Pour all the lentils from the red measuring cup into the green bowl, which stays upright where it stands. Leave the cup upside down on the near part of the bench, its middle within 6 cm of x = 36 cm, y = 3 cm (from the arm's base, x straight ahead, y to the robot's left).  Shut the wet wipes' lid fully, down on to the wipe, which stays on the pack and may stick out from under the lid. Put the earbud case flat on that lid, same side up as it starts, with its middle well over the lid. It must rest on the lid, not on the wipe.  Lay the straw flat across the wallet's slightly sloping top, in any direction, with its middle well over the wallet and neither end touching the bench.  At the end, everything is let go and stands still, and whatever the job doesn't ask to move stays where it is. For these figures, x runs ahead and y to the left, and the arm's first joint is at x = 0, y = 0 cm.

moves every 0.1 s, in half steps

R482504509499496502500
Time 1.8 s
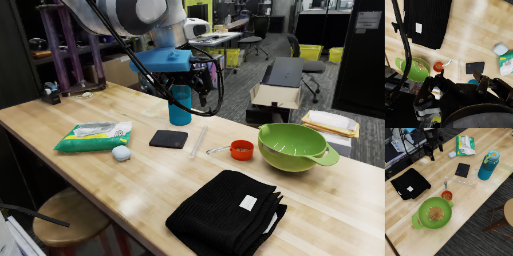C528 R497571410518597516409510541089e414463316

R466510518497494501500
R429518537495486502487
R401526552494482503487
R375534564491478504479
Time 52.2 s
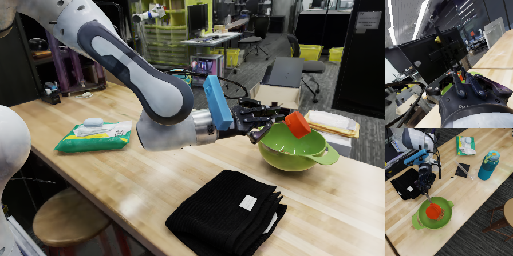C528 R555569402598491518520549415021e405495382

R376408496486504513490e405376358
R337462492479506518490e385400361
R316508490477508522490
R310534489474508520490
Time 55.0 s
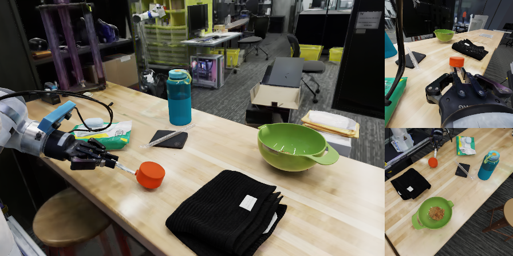C528 R447605397593537497499495400021e364482336

R468564519515504528490
R472558519515504523490
R476552519514504521490
R481536519514504516490
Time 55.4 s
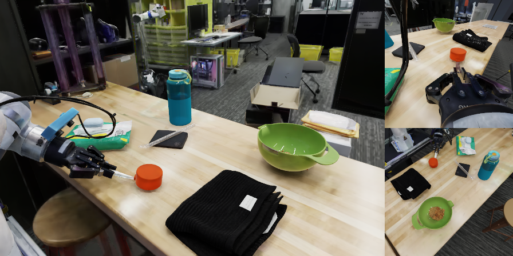C528 R444613397589545497499495400021e365482340

R485522519514504512490
R488512519513504509490
R488508519514504507490
R488508519512502506490
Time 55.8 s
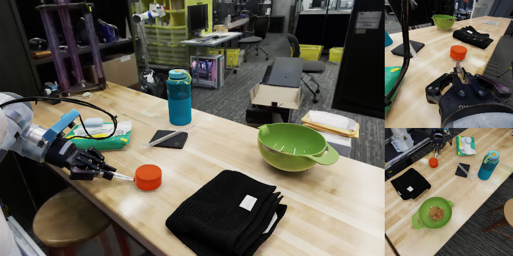C528 R444614397588548497498497400021e365482341

R492506516511502506490
R494504511507502504490
R497500505
hold
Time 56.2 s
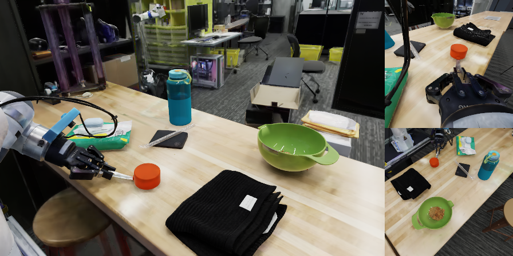C528 R443615399587550498497501400021e366482341

hold
hold
hold
hold
R503498499499498497530
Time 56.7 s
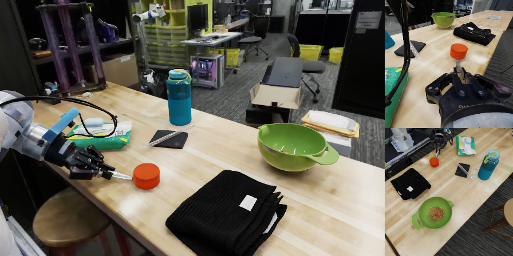C528 R442615399587550498497501400021e366482341

R503498499499498497530
R503498499499498497529
R503498499499498497520
R503498499500498500510
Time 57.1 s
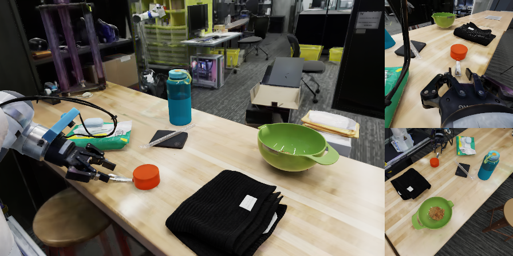C528 R442615399587550498497501400050e366482341

hold
hold
hold
hold
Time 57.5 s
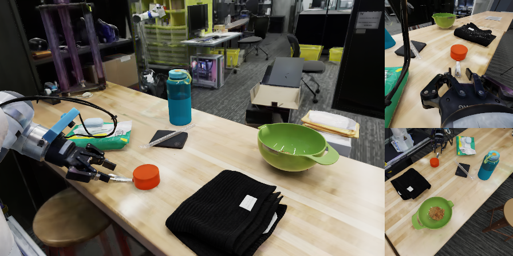C528 R443615399587549498498501400050e366482341

hold
hold
hold
R493480501500500504512
R487460500500500509512
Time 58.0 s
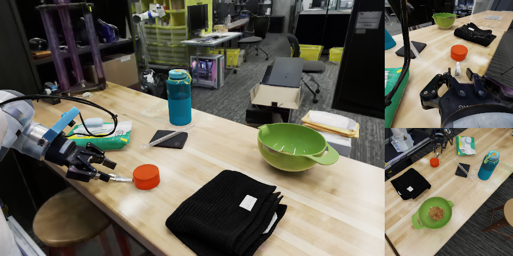C528 R443614400587550499498502400058e368480339

R476430499499500515528
R466408491497502523519
R463420485493504526526e614428397
R462438478489502526516e557462394
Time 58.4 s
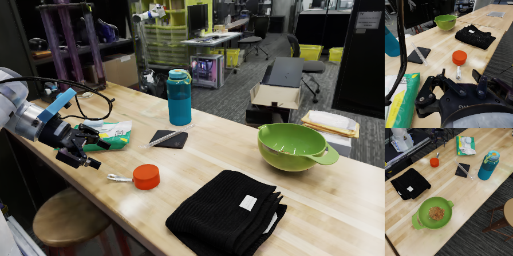C528 R440603400582557500497504400087e381471329

R471458483491500518506e517486419
R479464496495498506500
R488470510
R497470514
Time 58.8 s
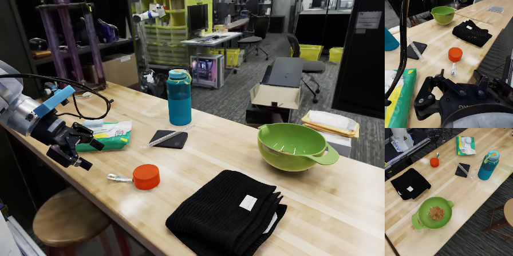C528 R437601397578562498498500400089e385468323

R500470518
R499470520
R499472520
R497478519
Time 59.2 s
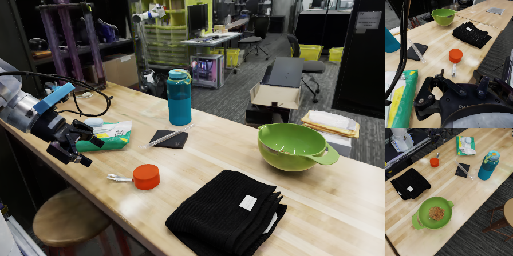C528 R438599398579561498497500400089e383469321

R496486512
R498496504
hold
R499506497
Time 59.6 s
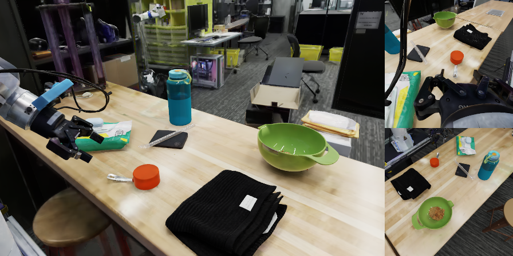C528 R437597399580560499498501400089e382469320

R499506497
R498506499
R498506499
R498506499
R499506497
R499506497
R501504498
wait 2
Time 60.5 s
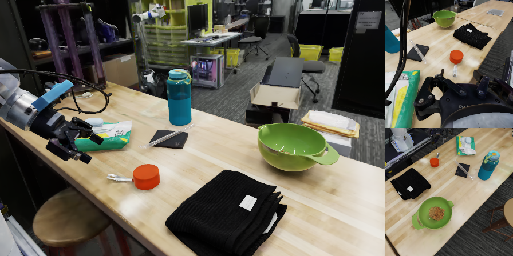C528 R437598399579561498498500400089e383469320

hold
hold
hold
hold
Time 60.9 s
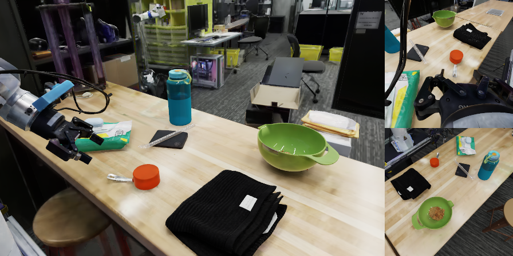C528 R437598399579561498497500400089e383469320

hold
hold
hold
hold
